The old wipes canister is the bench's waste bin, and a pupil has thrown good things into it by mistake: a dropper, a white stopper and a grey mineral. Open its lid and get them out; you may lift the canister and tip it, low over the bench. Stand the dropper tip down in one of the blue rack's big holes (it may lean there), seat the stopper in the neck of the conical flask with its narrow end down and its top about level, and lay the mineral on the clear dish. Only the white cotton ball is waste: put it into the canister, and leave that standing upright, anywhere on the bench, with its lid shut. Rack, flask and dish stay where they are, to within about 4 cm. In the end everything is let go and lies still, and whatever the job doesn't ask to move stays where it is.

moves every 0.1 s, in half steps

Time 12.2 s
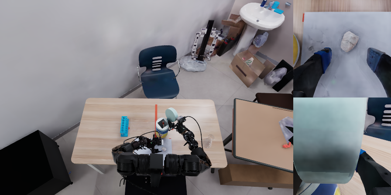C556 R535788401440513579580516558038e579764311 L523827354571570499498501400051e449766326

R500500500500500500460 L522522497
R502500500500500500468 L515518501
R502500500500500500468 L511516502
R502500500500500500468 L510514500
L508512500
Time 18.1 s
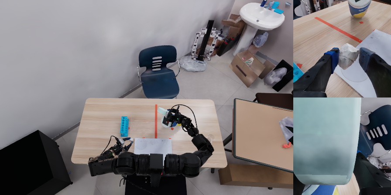C556 R530786410440549564533442575032e582754329 L465800361575517564565499424029e422747302

R477522507525480476490 L494500501
R482538504523484474490 L495500503
R484556493522488470490 L495500503
R489570488521490466490 L497498503
R492574483518494469490 L497498503
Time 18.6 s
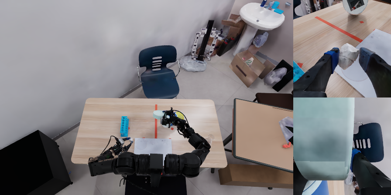C556 R523794410441546566504420560032e578755331 L465800361575517564565499424029e421746302

R492570481515498474490
R492558483512498479490
R498532492506500488490
R497522495506502492490
R495520495510502491490
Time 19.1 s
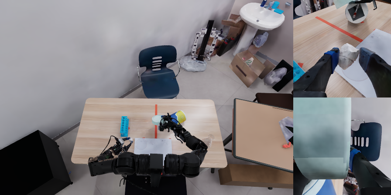C556 R522806406447549569491416553032e576758330 L465800361575517564565499424029e421746302

R490520494510500491490
R491514496507500494490
R491510498505502497490
R491510498505500497490
R491510496507500494490
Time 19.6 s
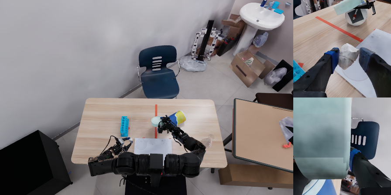C556 R520809406450548572487414549032e573760330 L465800361575517564565499424029e421746302

R491510496507500494490e485516489
R490512494e487516489
R492512492
R494510491
R494510491
